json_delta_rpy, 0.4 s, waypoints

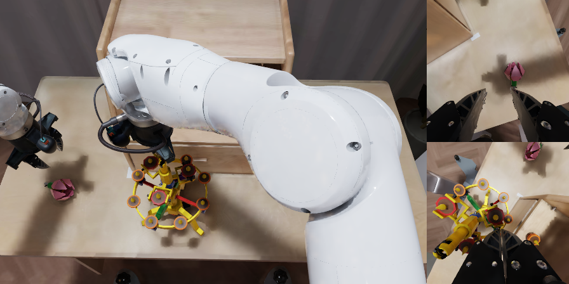R 452 65 230, 1 0 -100, 87 50 1, 0. L 502 360 129, 6 -6 -100, -88 47 -8, 48. Camera 94 -45 861, 52 -1 -85, -1 -100 0

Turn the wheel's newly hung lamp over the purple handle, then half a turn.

{"right": {"position": {"x": -1.9, "y": 6.0, "z": 0.0}, "rotation": {"roll": 0.0, "pitch": 0.3, "yaw": 0.0}}, "left": {"position": {"x": -14.8, "y": 20.2, "z": -35.0}, "rotation": {"roll": 2.3, "pitch": 1.5, "yaw": 2.9}, "grip": 0.54}}
